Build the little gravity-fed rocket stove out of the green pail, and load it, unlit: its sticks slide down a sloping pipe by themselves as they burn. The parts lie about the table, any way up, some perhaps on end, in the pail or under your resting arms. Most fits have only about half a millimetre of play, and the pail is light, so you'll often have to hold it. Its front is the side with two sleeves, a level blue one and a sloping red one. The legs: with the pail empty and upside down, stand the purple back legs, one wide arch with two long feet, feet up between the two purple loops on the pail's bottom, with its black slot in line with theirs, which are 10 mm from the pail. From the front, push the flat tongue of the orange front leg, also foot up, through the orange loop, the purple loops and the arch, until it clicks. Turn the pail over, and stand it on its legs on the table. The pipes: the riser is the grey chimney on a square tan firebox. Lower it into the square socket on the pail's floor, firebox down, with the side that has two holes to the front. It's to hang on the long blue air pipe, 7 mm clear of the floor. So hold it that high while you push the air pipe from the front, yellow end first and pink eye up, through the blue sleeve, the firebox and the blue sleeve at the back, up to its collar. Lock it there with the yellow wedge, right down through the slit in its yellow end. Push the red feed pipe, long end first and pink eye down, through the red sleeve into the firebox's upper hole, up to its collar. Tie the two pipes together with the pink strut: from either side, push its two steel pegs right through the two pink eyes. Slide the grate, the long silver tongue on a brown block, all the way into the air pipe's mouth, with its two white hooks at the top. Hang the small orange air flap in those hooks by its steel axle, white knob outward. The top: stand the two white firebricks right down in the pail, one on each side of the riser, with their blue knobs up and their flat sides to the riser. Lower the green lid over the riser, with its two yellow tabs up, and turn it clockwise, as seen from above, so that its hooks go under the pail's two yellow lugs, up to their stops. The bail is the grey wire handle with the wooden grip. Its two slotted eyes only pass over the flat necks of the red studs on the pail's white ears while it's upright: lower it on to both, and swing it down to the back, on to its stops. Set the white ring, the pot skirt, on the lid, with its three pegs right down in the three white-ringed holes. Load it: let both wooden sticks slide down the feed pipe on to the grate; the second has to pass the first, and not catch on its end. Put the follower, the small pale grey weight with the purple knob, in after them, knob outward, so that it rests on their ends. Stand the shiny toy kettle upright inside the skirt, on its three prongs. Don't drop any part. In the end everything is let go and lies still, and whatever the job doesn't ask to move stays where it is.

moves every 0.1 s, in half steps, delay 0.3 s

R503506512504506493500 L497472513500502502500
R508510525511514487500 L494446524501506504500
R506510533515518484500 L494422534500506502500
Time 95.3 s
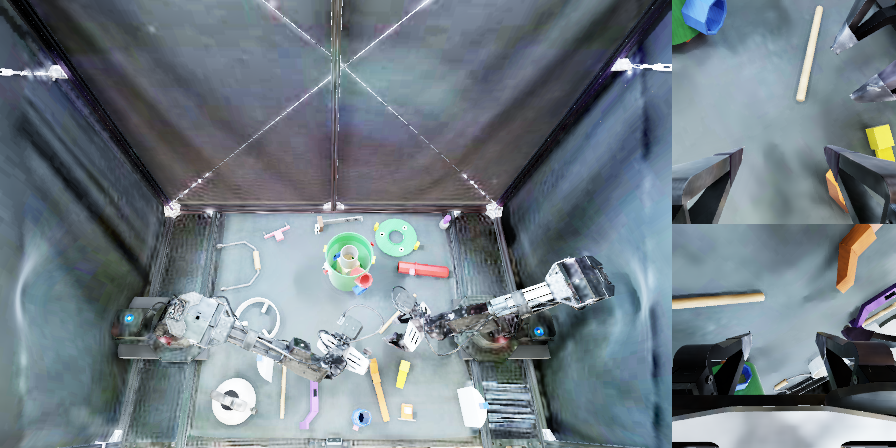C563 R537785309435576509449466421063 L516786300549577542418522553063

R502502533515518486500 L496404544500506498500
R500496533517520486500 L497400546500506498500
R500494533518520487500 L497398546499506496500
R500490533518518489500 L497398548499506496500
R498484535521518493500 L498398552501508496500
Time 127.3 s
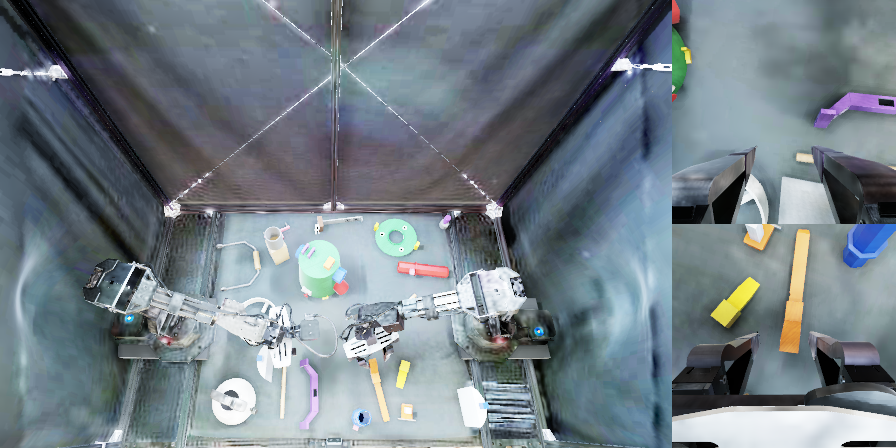C563 R528792287518592464405506468048 L471778298530595504488499599042

R495504495 L504502491
R497502497
R495502497
R495502497
R495502497
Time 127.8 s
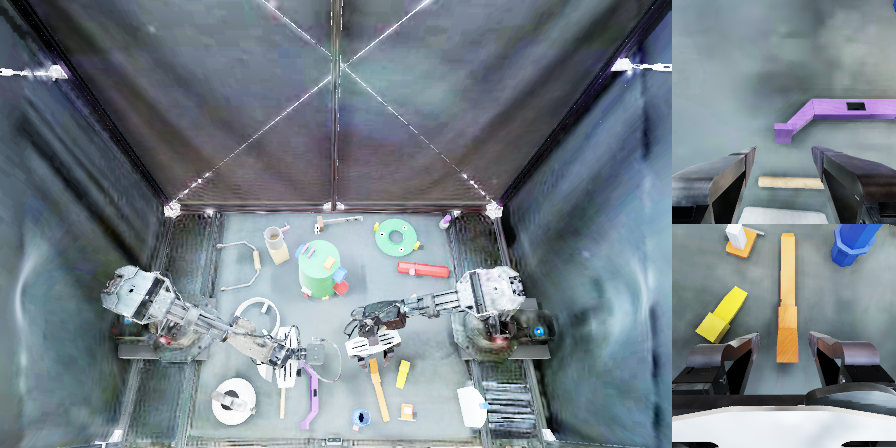C563 R527796285512589457403502477048 L474787288533594500497501600042

R495502497
R495502497
R497500497
hold
hold
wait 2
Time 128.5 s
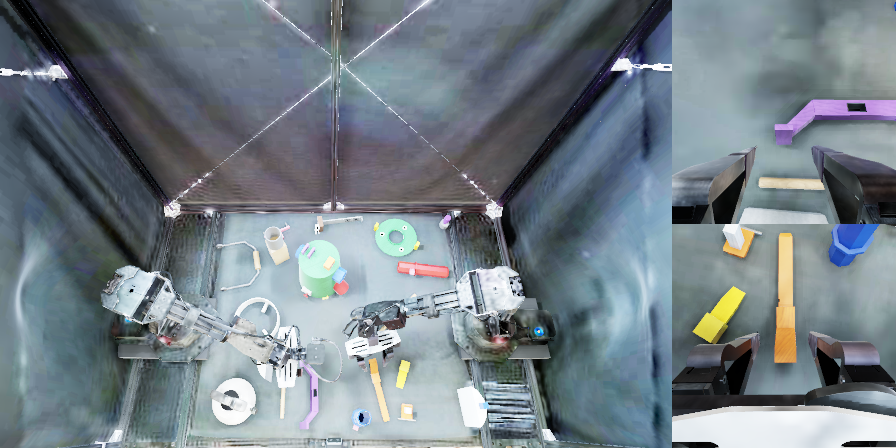C563 R527796285511589457403502478048 L475787288533594500497501600042

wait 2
R501516489 L506516501
R502528485 L511528501
R503534481 L513538503
R504524484 L507530504
R503520487 L508526506
R503520489 L508526506
R503520489 L508526506
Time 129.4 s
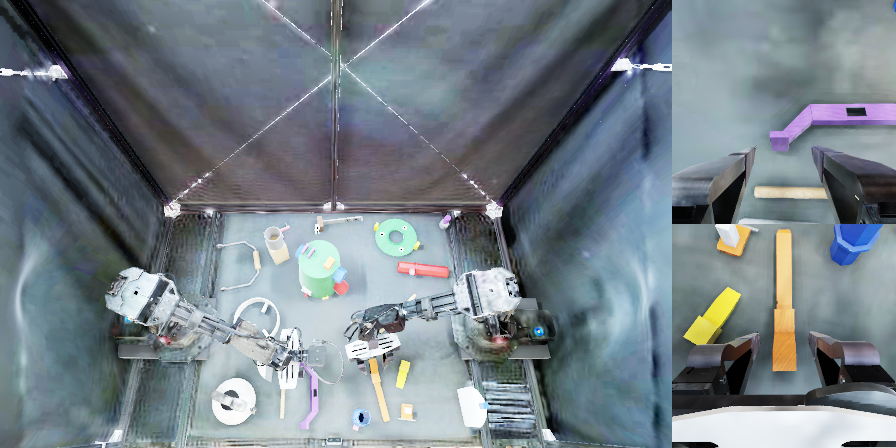C563 R527801283511589457402501478048 L476791287534594499498501600042

R504518491 L506524509
R503516489 L506524509
R503516489 L505524511
R503516489 L505524511
R504512493 L504518509
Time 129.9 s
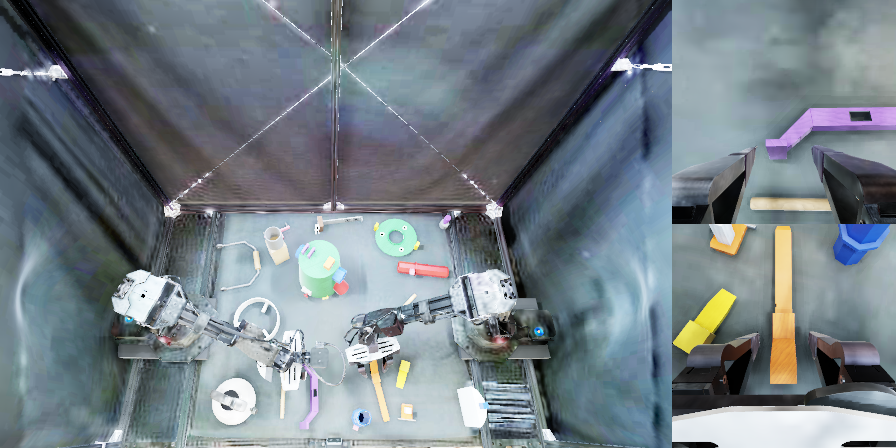C563 R527804281511589456402501478048 L478795286534594499498501600042

R503506495 L502512510
R503504497 L502508508
R503502497 L502506508
R503502497 L500506508
R503502497 L502506508
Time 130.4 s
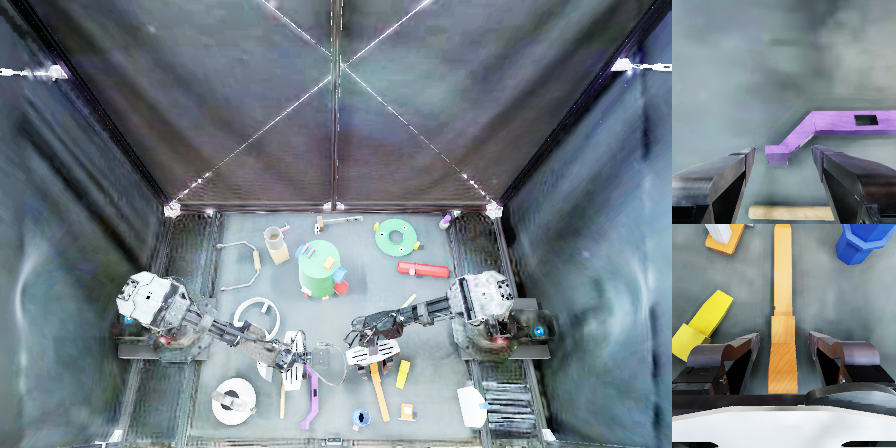C563 R528806280511589456402501478048 L478797286534594499498501600042

L500506508
R501500498 L502506508
R501500498 L502506508
R501500498 L502506508
L502506508
L502506508
L499504506
L501502504
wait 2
R500500500500500502460 L500500502500500500460
R500500498500502502460 L500500502500500500460
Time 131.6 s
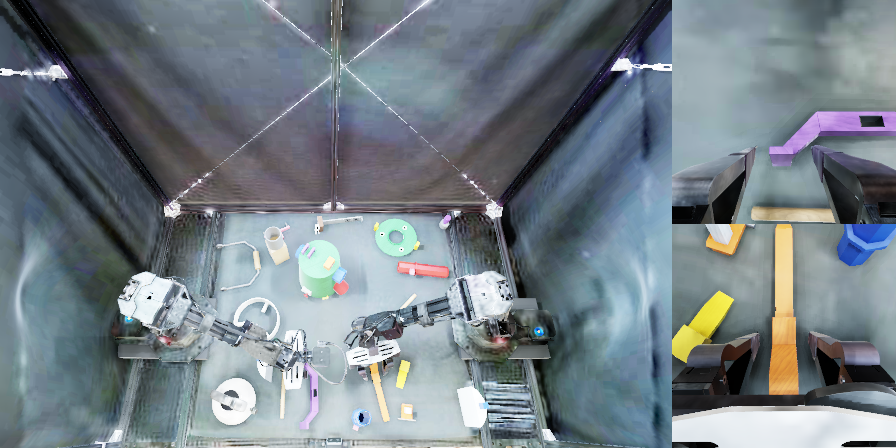C563 R528806280511589457402501478048 L478798287534594500497501600042

R500500500500502500466 L500500500500500500473
R502500500500500500480 L500500500500500500485
R502498500500500500480 L500500500500500500485
R502498500500500500480 L500500500500500500485
R502476500
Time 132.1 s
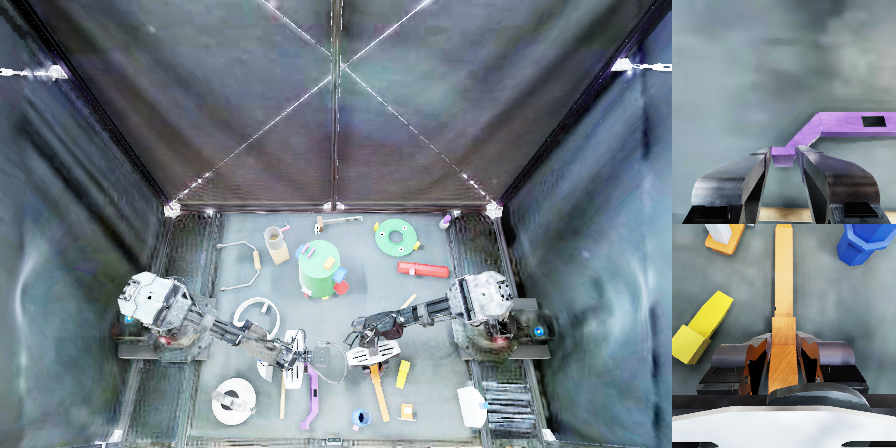C563 R528806280511590457402501478021 L478798288534594500497501600016

R500452500
R499414513502476516490
R491386523504454532490
R490374535507430546490
R491376546509416551490
R492380551513410552490
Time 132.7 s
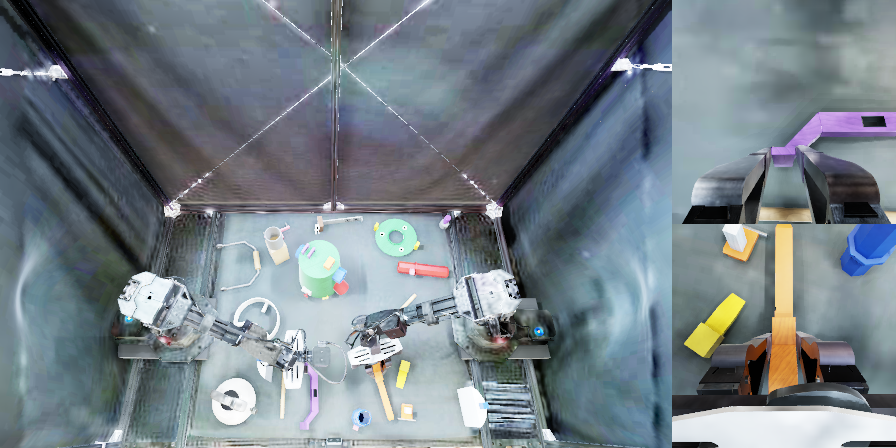C563 R529796281511591459407496465021 L478798288534594500497501600016

R491384556514410550490
R491390556516408548490
R489394556517408545490
R489402556521408542490 L500476502
R489404556523408542490 L499452502
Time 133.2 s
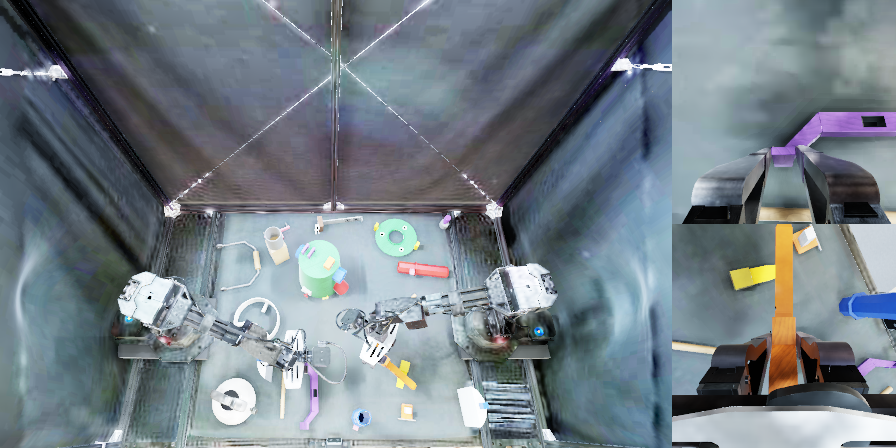C563 R529773290503596472460475412021 L478798288534594500497501600016

R491414556524406537490 L496414516490476502490
R493418555525406535490 L501380529482456502490
R493430555529408532490 L498368550472432505490
R493436555530408530490 L494368559467418506490
R493448555533408527490 L492370566460410506490
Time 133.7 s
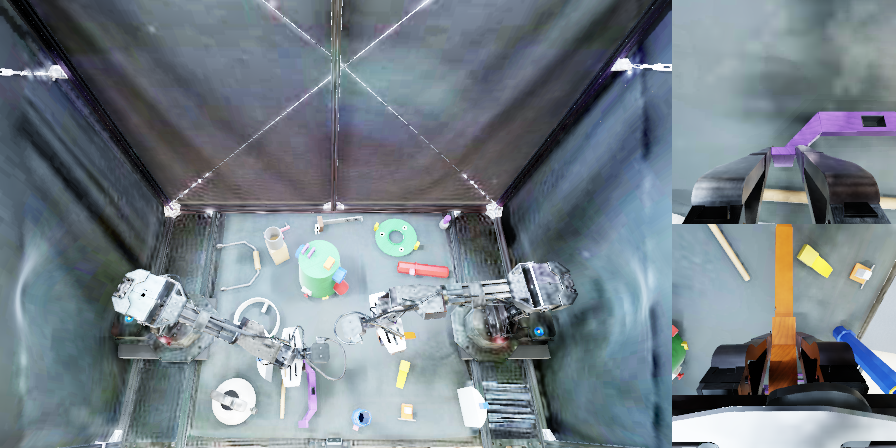C563 R528757299494599485533487406021 L476791290530595501489502599016

R495456555535408524490 L488372569458408506490
R494470553538408521490 L485376574454406507490
R497482554539410517490 L486382576452404506490
R499500554542410512490 L486392578451406504490
R501512553546412509490 L484400578449406502490
